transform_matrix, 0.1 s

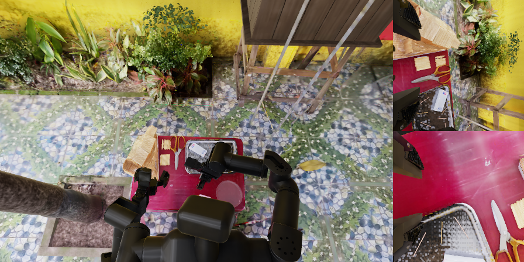R 382 4 62, 9 19 -98, 94 -35 2, 63. L 376 233 245, 81 -11 -57, -14 -99 -2, 82. Camera -11 40 1398, 46 0 -89, 2 -100 1
right matrix: 0.343 0.935 0.088 0.382 0.917 -0.354 0.185 0.004 0.204 0.017 -0.979 0.062; gripper: 0.063
left matrix: 0.563 -0.141 0.814 0.376 -0.094 -0.990 -0.107 0.233 0.821 -0.017 -0.571 0.245; gripper: 0.082

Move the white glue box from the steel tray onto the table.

right matrix: 0.371 0.922 0.113 0.413 0.895 -0.387 0.221 0.004 0.248 0.019 -0.969 0.064
